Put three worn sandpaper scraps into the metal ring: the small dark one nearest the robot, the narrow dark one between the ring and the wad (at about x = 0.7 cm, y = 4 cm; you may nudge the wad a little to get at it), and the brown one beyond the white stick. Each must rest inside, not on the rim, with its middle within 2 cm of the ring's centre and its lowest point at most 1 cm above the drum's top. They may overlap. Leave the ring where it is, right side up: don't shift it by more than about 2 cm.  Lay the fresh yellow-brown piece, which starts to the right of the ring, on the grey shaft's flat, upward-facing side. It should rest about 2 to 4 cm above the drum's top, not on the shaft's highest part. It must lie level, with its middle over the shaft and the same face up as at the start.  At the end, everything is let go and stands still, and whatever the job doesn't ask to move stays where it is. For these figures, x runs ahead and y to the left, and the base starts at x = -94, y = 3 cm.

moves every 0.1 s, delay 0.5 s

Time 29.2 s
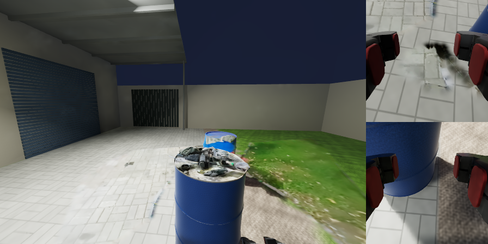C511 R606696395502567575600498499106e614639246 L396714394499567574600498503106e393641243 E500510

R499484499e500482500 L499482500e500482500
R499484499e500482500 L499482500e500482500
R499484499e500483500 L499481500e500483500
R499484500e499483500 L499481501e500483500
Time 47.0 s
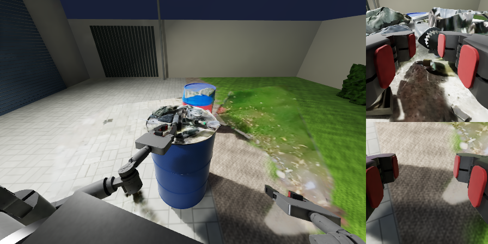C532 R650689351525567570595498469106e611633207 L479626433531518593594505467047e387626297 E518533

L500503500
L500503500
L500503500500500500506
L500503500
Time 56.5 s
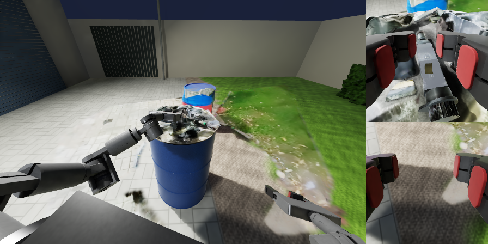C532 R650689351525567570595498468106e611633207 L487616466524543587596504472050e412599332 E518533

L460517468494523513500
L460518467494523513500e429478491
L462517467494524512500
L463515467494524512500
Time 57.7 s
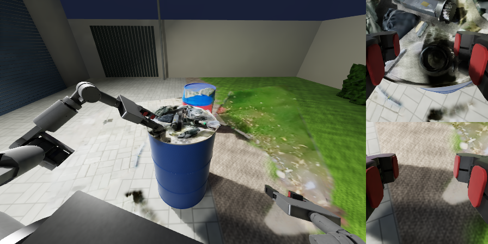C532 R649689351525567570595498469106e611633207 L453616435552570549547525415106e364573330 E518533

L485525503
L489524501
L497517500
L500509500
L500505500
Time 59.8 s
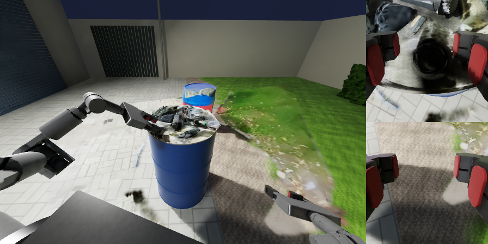C532 R650689351525567570595498469106e611633207 L458625437552567553552524418106e365581328 E518533

L506501499502489498500
L506500499503488498500
L505500497504485498500
L504500497504484498500
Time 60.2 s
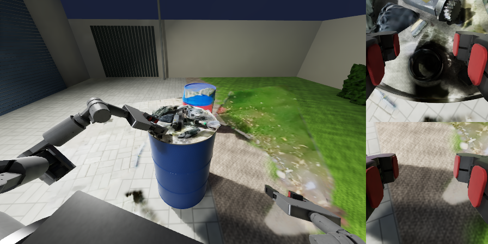C532 R650689351525567570595498469106e611633207 L461625437548564559561524424106e366586327 E518533

L505500496504483498500
L506500495505481498500
L506498494506479498500
L500500500500500500500 B500500500
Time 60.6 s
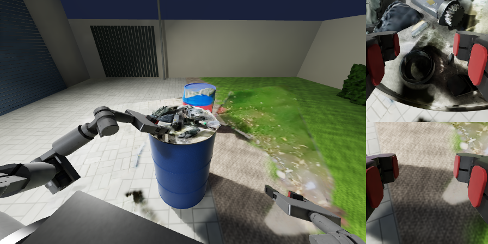C532 R650689351525567570595498469106e611633207 L464626436539561569574524437106e373595326 E518533

L500500500500500500500 B500500500
L489506505499502503500
L493501505
L497501501
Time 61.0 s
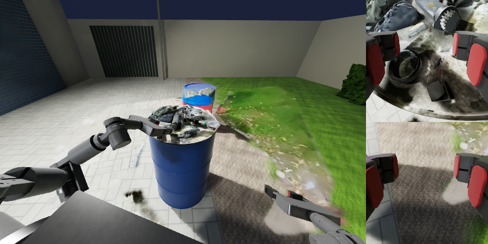C532 R649689351525567570595498469106e611633207 L466626435525556579586524455106e384603326 E518533

L504499493503492500500
L509497487505483499500
L507497491503489500500
L502498497
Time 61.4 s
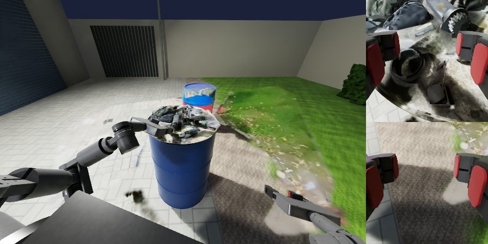C532 R649689351525567570595498469106e611633207 L466626436522555580589523460106e392605326 E518533

L500498500
L500498500e506504496
L500498500e506505495
L500498500
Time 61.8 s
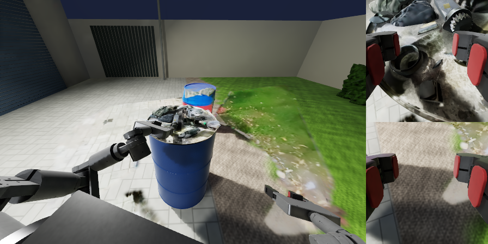C532 R649689351525567570595498469106e611633207 L468626433511552585593524473106e401608326 E518533

L500496499
L499493498
L513495498509505491500
L527498499517511483500
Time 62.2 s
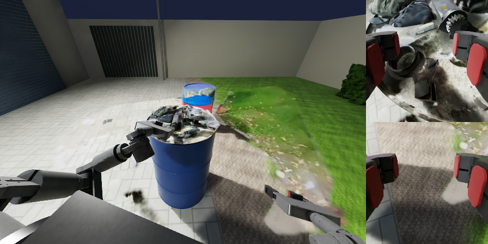C532 R649689351525567570595498469106e611633207 L468625432509552585593525474106e405609325 E518533

L531502498519513481500
L530504496519513481500e454530434
L519501497512508490500
L506503497503503499500
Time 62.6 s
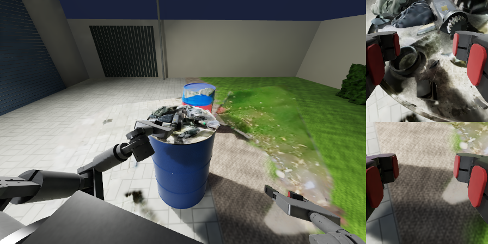C532 R649689351525567570595498469106e611633207 L469623432512549586594523474106e403611323 E518533

hold
hold
hold
hold
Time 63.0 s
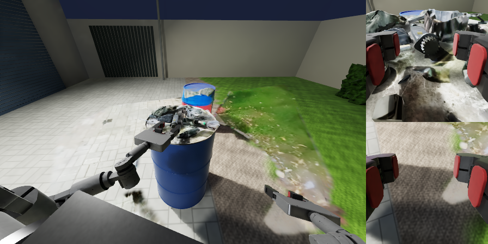C532 R649689351525567570595498469106e611633207 L480624432536520591593506463106e384623302 E518533

L495497502497504505500
L490495504494508509500
L483492508491512514500
L480491509489515517500
L478490509489516518500
L478487510489516517500
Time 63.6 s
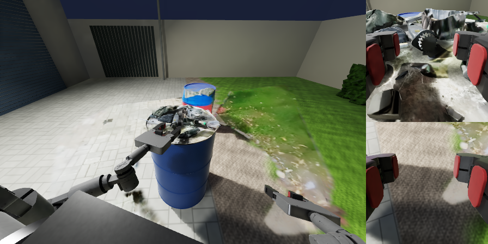C532 R649689351525567570595498469106e611633207 L481624431538520590591507460106e380621302 E518533

L478487510488516516500e491405522
L479484510488516516500e512431521
L486484506489513513500e523460521
L493485502491511510500e528479520
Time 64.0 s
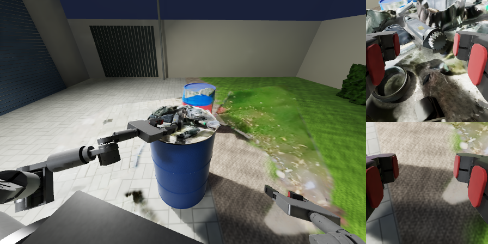C532 R649689351525567570595498469106e611633207 L474621435548541578579519442106e362593319 E518533

L501492498496506504500
L504496498
hold
hold
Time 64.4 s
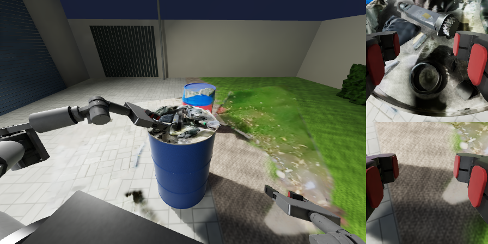C532 R649689351525567570595498469106e611633207 L464618440549564559558526423106e358560329 E518533

hold
L491513499
L483525497500501500500
L488525497e492518494
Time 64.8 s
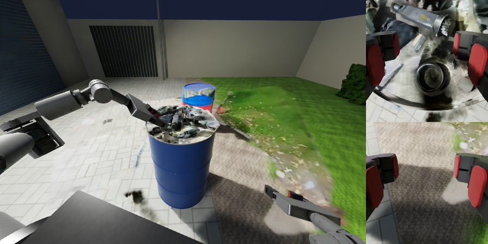C532 R649689351525567570595498469106e611633207 L464615440550570552550525417106e364556333 E518533

L497519499e499518498
L501512500
L500507500
L500504500
L500504500
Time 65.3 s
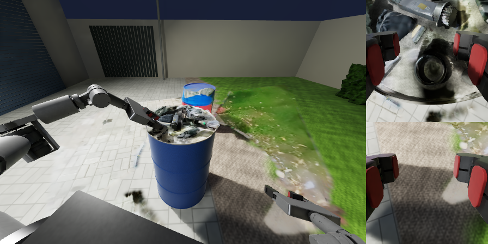C532 R649689351525567570595498469106e611633207 L458624439549571551550525417106e361559331 E518533

L501503500
L503501501
L505501501
L506501500500500500500
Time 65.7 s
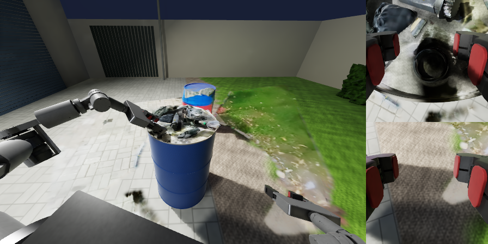C532 R649689351525567570595498469106e611633207 L460625439550569551550525417106e361562331 E518533

L506500500501499499500
L505501500501498499500
L505501500501497499500
L505501500501497499500
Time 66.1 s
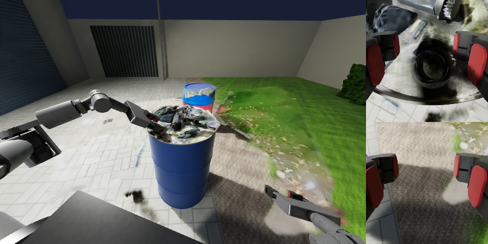C532 R649689351525567570595498469106e611633207 L461625440551569552551525417106e361563331 E518533

L504501500501496498500
L503501499501494498500
L502501498502493498500e500515497
L502501498503492498500e501518497
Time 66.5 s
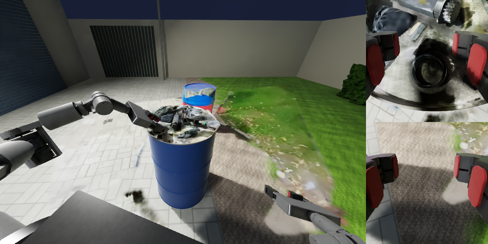C532 R649689351525567570595498469106e611633207 L463625440550568554553525419106e362564331 E518533

L501502498503490498500
L501500497503490498500
L502500495504488498500
L501501495504486498500
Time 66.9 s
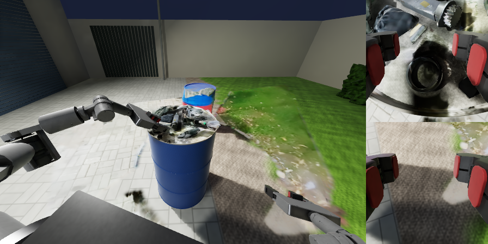C532 R649689351525567570595498469106e611633207 L465625440547565560562524425106e362568331 E518533

L501500494504485498500
L502499492505484497500
L502499491506481498500
L502499491506480498500e569546499
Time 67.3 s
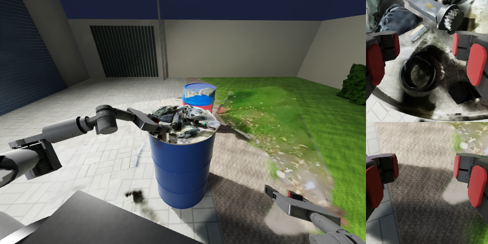C532 R649689351525567570595498469106e611633207 L466625438539560570574524438106e365577330 E518533

L502497494503489499500e546535493
L500499497
L501499499
L500498500
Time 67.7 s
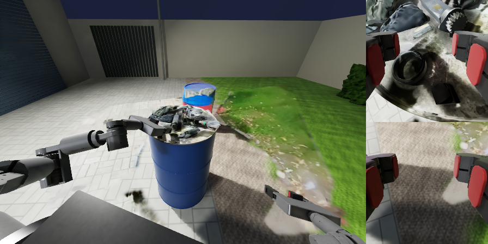C532 R649689351525567570595498469106e611633207 L466625435525555580587524457106e376589332 E518533

L500498500e508511493
L500498500e510514492
L500496499
L500492498
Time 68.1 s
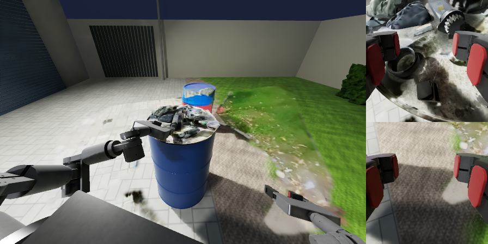C532 R649689351525567570595498469106e611633207 L468625433515552584592524469106e393600331 E518533

L512494497509504491500
L526497497517508483500e461545448
L529504494518509481500e461546436
L528504494518509480500
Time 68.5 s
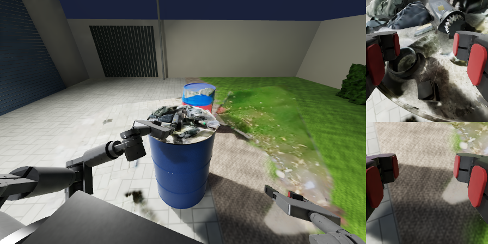C532 R649689351525567570595498469106e611633207 L468625433514552584592525469106e394604328 E518533

L517500496511506490500
L505503496503502499500
hold
hold
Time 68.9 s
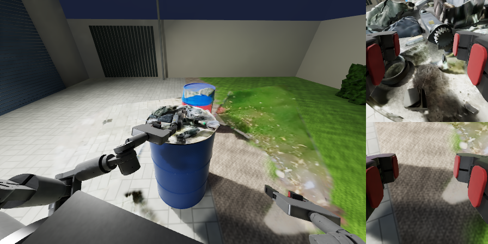C532 R649689351525567570595498469106e611633207 L476622432531530590593511465106e385614315 E518533

hold
hold
hold
L503503501500500500460
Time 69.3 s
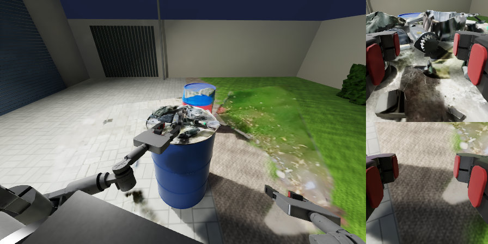C532 R649689351525567570595498469106e611633207 L480622431537518591592506461106e379621303 E518533

L505506501500500500460
L503507502500500500482
L502508503500500500487
L501508504500500500516
L501508503
L501507502
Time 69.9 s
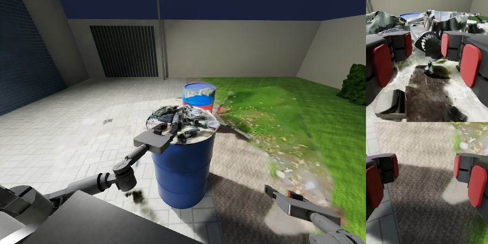C532 R649689351525567570595498469106e611633207 L480624431537518591592506462061e379621302 E518533

L501507500500500500507
L500505500
L500503500
L500503500
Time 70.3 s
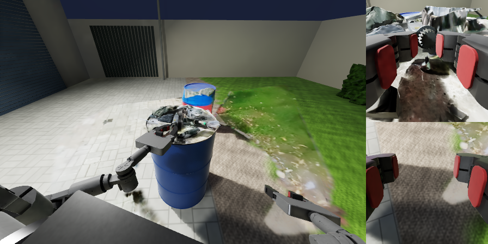C532 R649689351525567570595498469106e611633207 L481627432537518591592506461042e380622302 E518533

L500503500
L500503500
L500504500e498498503
L500504500e498498503
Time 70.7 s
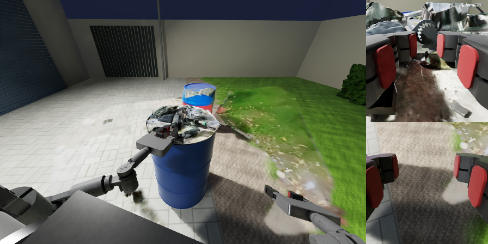C532 R649689351525567570595498469106e611633207 L482630433537518591592506461043e381623301 E518533

L500504500
L500504500
L500505499
L500504499
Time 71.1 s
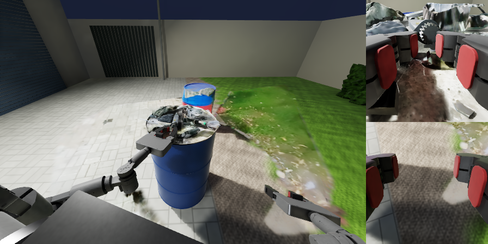C532 R649689351525567570595498469106e611633207 L481630433537518591592505462045e381623300 E518533

L501502500
L500503500
L500503499
L500503499
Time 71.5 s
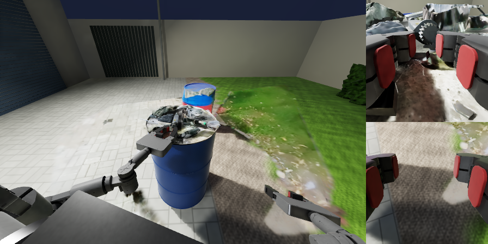C532 R649689351525567570595498469106e611633207 L481630433537516591592505462047e381623301 E518533

L500502500
L500503500
L500503499
L500502499
L500503500
L500503500
L500502499
L500502499
L500503500
L501503498
L502503497
L501503497
L501503496
L501503497
L501504497
L500503498
L500503499
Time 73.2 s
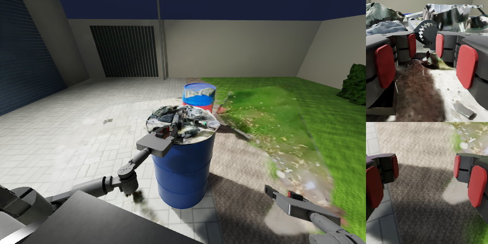C532 R649689351525567570595498469106e611633207 L481630433537516592592505462047e381623301 E518533

L501503499
L501503499
L500503499
L501503499
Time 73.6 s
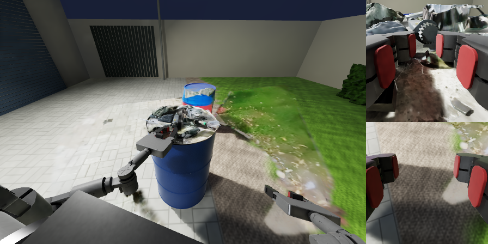C532 R649689351525567570595498469106e611633207 L481630432536516592592505462047e381623300 E518533

L501503499
L500503499
L500503499
L501503499
L501503499
L500503499
L500503499
L501503499
L500503499500500501460
L501503499500500501460
L500503499499500500496
L500502499
L500500500500500500500 B500500500
L500500500500500500500
L499505499
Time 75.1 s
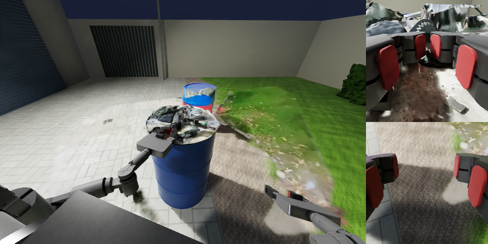C532 R649689351525567570595498469106e611633207 L482630432537516592592505462002e381624300 E518533

hold
hold
hold
L500499500
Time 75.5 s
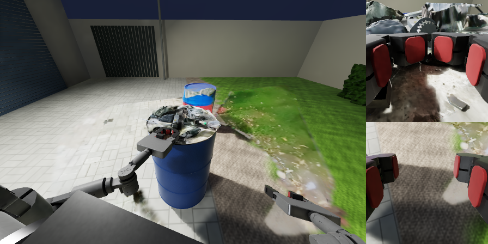C532 R649689351525567570595498469106e611633207 L483631432537517591592505462002e381624300 E518533

L500497500
L500495499
L500492500
L498485501
L497478501
L482482506
L467489511499500500499
L461494512
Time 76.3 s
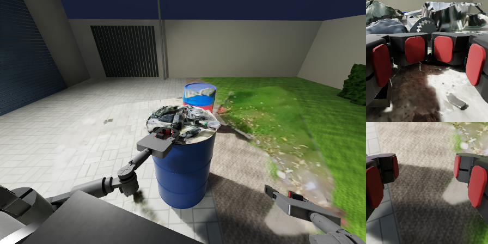C532 R649689351525567570595498469106e611633207 L482631431537518591592505462002e381623301 E518533

L461498512498500501499
L461499512
L461499512
L473503509
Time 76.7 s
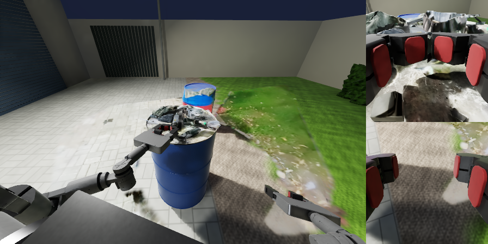C532 R649689351525567570595498469106e611633207 L478623433537518591592505461001e376619303 E518533

L485509505499500501499
L493506502e494495499
L498501500
hold
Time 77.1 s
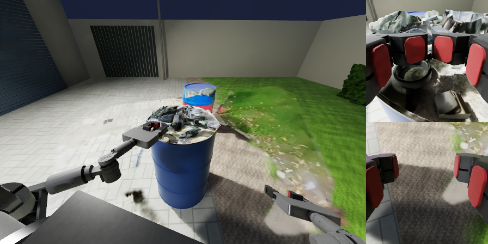C532 R649689351525567570595498469106e611633207 L458622439537520591592505462001e362610303 E518533

hold
hold
hold
L500499500500500500540
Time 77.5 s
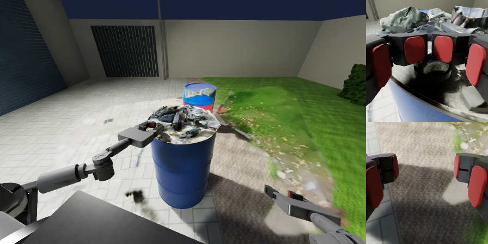C532 R649689351525567570595498469106e611633207 L454624441536521591592506462001e357607301 E518533

L500497500500500500540
L500492500500500500540
L500488500500500500540
L500484500500500500540
L500480500500500500528
L507487485492493504515
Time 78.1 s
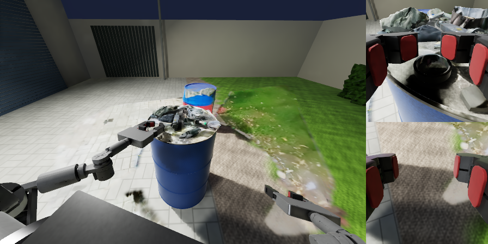C532 R649689351525567570595498469106e611633207 L454624440536521591592505462029e357607302 E518533

L514499475487483508500
L496498479490484508500e541449558
L491492485494493506500e519458525
L504493479490492506500
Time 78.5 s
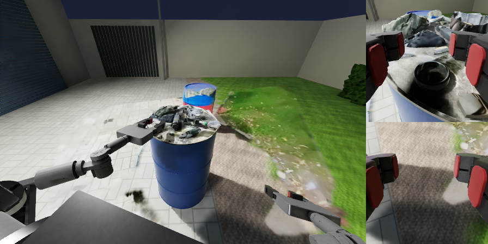C532 R649689351525567570595498469106e611632207 L454618440537521591592505462097e357602306 E518533

R499503500 L511497468484485509500
R499506500 L519497460481484508500
R500510499 L520499460481484509500e621496513
R500509499 L520497461482483509500e617486498
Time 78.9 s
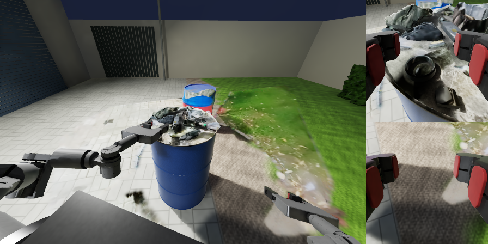C533 R649697350526567570595498467106e608636206 L459626433525536590596507471106e371595329 E518533

R499506500 L519499460481483508500
R499503500 L513498477489491505500
R500502500 L505497494498498501500
hold
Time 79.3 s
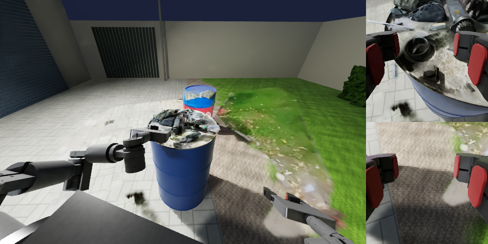C532 R648701355525566570595498468106e608638210 L460631425499556583598515491106e400599339 E518533

hold
hold
hold
L493512493
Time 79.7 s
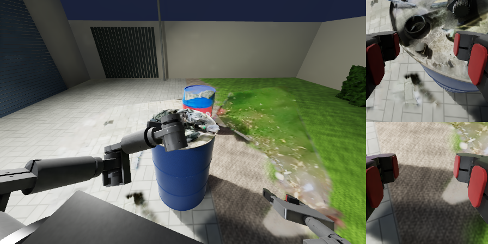C532 R648703355525567570595498468106e607638209 L467631413479570568597524504106e434592338 E518533

L486524487500498500500
L490522492
L497513498e501516490
L500507500e504513490
L500506499
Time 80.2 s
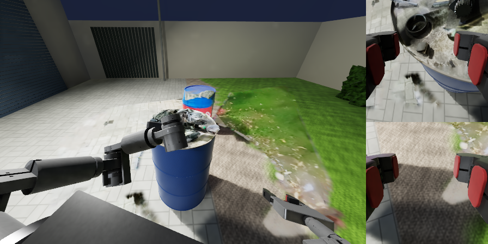C532 R648704355525567570595498468106e607638209 L466632413479570569597524505106e434593337 E518533

L500504500
L501503500
L501502505500504500500e496508496
L500501510500507500500e489511497
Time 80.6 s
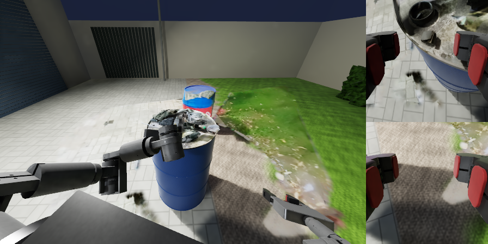C532 R648704355525567570595498468106e607638209 L462639410477570568597525507106e431600335 E518533

L499501514500510501500
L499501517500513501500
L499501518501514500500
L500501518501514500500e470514496
